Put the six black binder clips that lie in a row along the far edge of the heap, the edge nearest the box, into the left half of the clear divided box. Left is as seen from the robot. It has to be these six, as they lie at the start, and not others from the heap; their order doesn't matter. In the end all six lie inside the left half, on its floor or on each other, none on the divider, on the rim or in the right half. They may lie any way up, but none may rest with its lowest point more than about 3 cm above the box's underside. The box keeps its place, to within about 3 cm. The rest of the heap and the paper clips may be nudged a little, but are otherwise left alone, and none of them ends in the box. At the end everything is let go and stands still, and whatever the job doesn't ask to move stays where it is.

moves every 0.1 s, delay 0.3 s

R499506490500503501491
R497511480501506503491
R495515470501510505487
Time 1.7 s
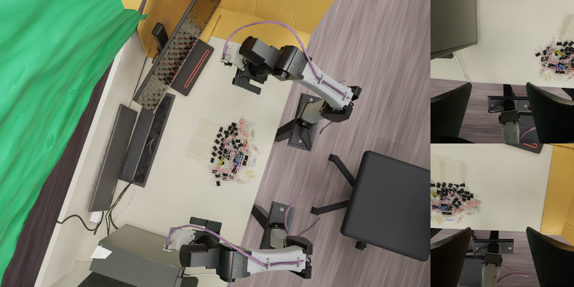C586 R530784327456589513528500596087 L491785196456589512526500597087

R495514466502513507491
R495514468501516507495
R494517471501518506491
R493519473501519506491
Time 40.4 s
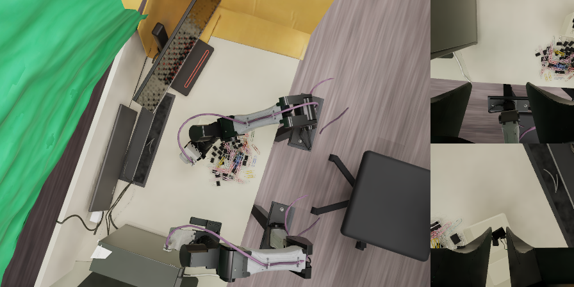C586 R479843267440567456431484570022 L491785196456589512526500597087

R502504499
R501502499
hold
hold
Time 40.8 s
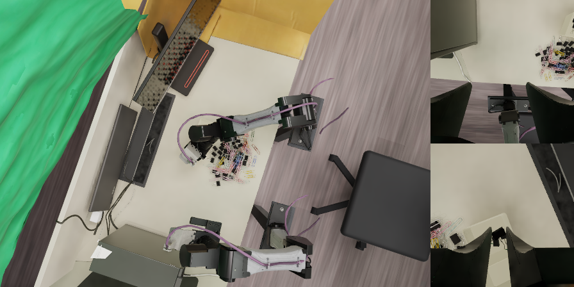C586 R479844267441568456430485570022 L491785196456589512526500597087

hold
R502508500499499497490
R502515500499500496490
R502515500500500496490
R501513500500500497490
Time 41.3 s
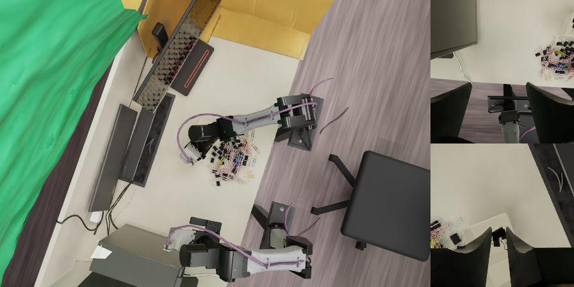C586 R479845267442568455430486570022 L491785196456589512526500597087

R500509500
R499510499499500498490
R499509499
R499508499
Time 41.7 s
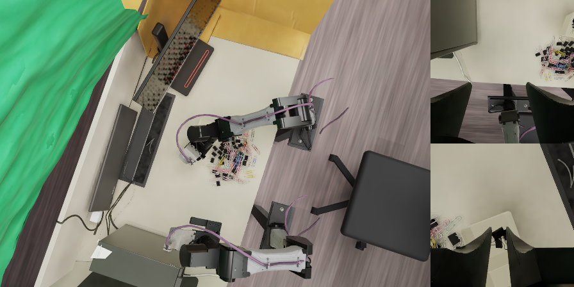C586 R480850267445570455429489570022 L491785196456589512526500597087

R498506499
R498506499
R499508500
R501506500
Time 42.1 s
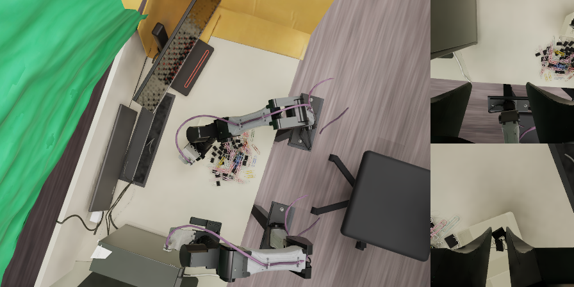C586 R480853267446571455429489570022 L491785196456589512526500597087

R502504500
R502502500
R502502500
R502502500
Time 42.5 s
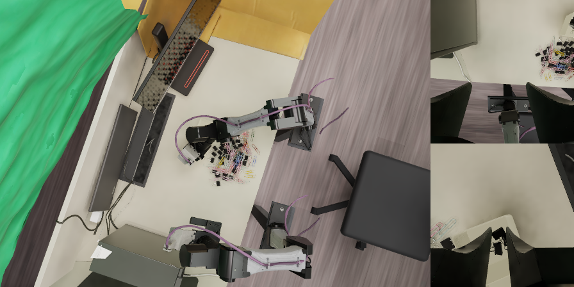C586 R479855267445571455429489570022 L491785196456589512526500597087

R502502500
R502502500
R502502500
R502502500
R502502500
R501502500
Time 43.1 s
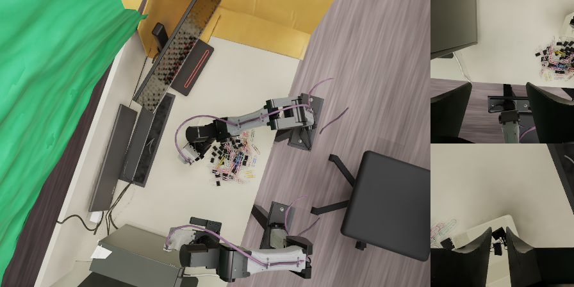C586 R479854267445570455429489569022 L491785196456589512526500597087

hold
hold
hold
R500500500500500499514
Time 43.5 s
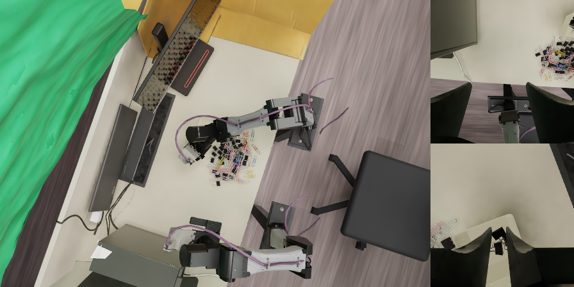C586 R479855267446571455429490569022 L491785196456589512526500597087

R500500500500500499505
hold
hold
hold
hold
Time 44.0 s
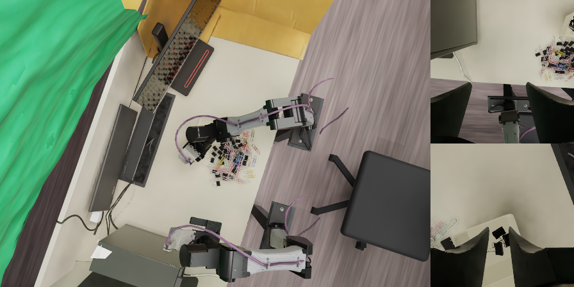C586 R479855267446571455429490569029 L491785196456589512526500597087

R499497499
R497485499500500503500
R495472499499500506500
R500465497499500507500
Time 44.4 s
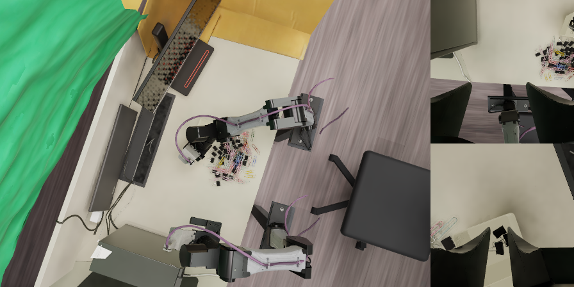C586 R480856267447571455429491569027 L491785196456589512526500597087

R507460495499499507500
R512453495499499508500
R518454495500500507500
R524465495500500505500
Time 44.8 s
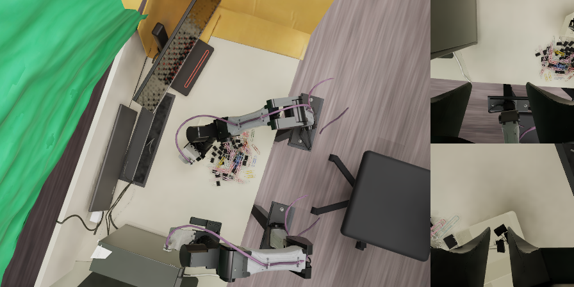C586 R481854267447571455429491570027 L491785196456589512526500597087

R527473493501500504500
R531484492502499502500
R532490492502499500500
R531492493
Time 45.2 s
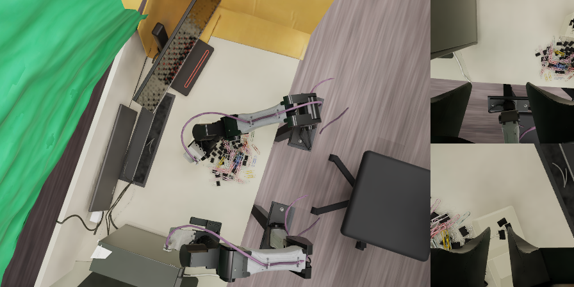C586 R485842267443568454429488570027 L491785196456589512526500597087

R530493494502500500500
R526498495502500500500
R523504495502499499500
R518512497503500497500
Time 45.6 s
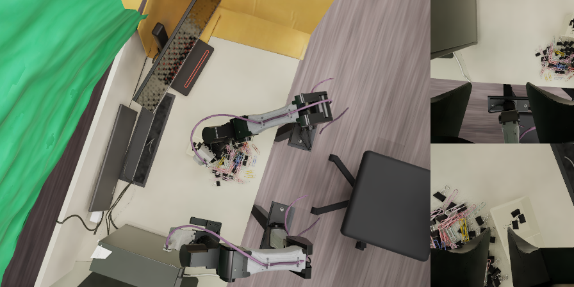C586 R494841265445570454428489569027 L491785196456589512526500597087

R513515497503500497500
R509515498503500497500
R508518498503500496500
R507519498503499496500
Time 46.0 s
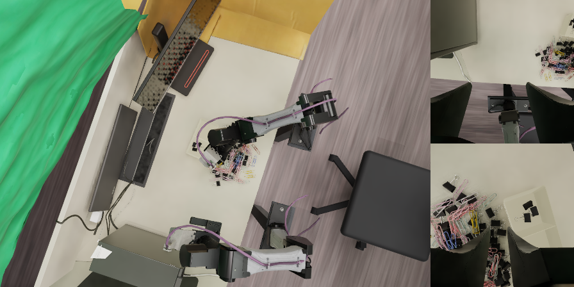C586 R500844264448572454428491568027 L491785196456589512526500597087

R507517498502499497500
R507513498502499498500
R503510498
R500509498
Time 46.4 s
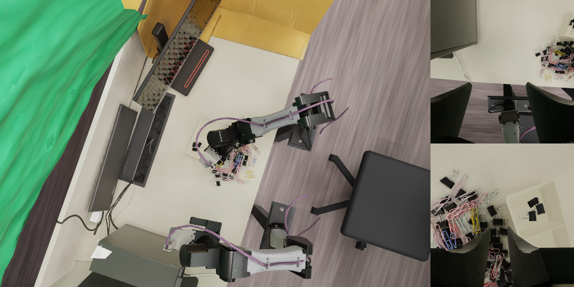C586 R501847264451575455428493569027 L491785196456589512526500597087

R497508498502500501500
R496504498
R497501498
R498499498
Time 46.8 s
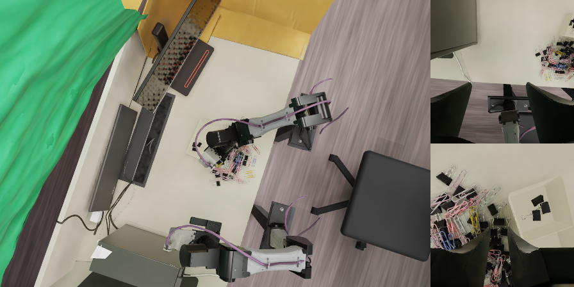C586 R501851264453576456427495569027 L491785196456589512526500597087

R497499498
R498499498
R498499498
hold
hold
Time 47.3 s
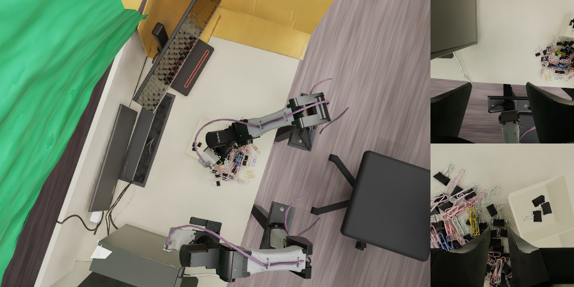C586 R501852264453576456428495569027 L491785196456589512526500597087

hold
hold
hold
hold
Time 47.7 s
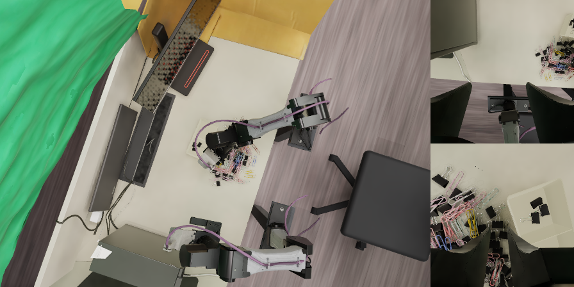C586 R500852264452576457428493569027 L491785196456589512526500597087

R502506500500500498500
R503510501500500497500
R503513501500500496500
R503514501500500496500
R502513500500500497500
R501512500
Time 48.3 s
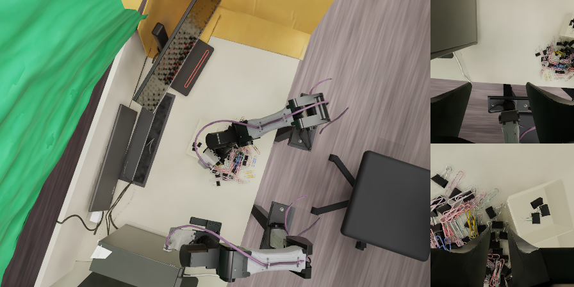C586 R500853264452577457428493569027 L491785196456589512526500597087

R501510500
R502510501500500497500
R501510500
R501508500
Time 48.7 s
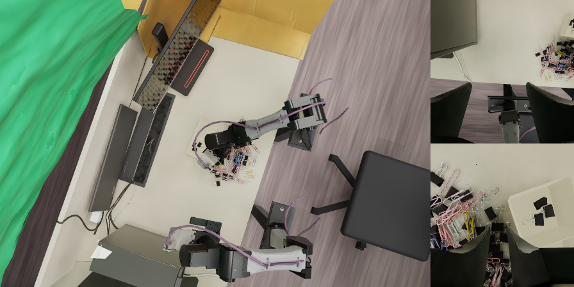C586 R500856264453577457428494569027 L491785196456589512526500597087

R500505500
R500503500
R500503500
R500503500
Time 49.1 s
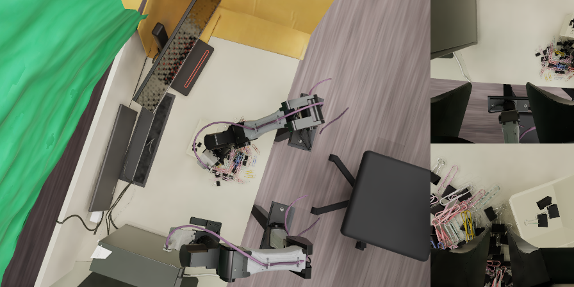C586 R500858264454578458427495569027 L491785196456589512526500597087

R500503500
hold
hold
hold
R500501500500500499481
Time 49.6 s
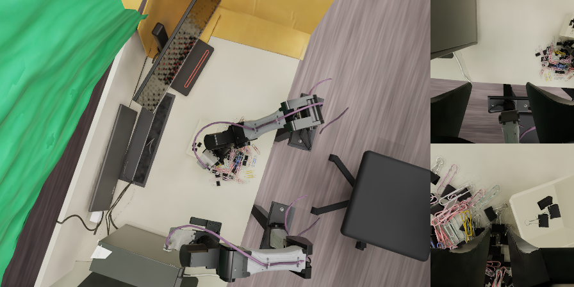C586 R500858264455579458427495569027 L491785196456589512526500597087

R500501500500500499481
R500500501500500500490
R499500501500500500490
R500501501500500500490
R499488500500500502490
